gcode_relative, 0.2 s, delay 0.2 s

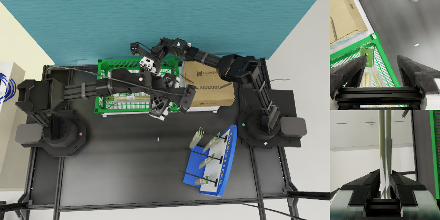R 127 82 232, -84 52 -13, 10 -8 -99, 9. L 33 -35 276, -1 -35 -94, -90 42 -14, 47. Camera -251 1 1032, 33 -1 -95, -4 -100 0

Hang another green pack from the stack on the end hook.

T1 G91 G1 X0.0 Y0.0 Z0.0 A0.0 B0.0 C0.0 S5.0
T2 G91 G1 X14.3 Y10.1 Z-1.9 A6.1 B-0.1 C-1.2 S47.5
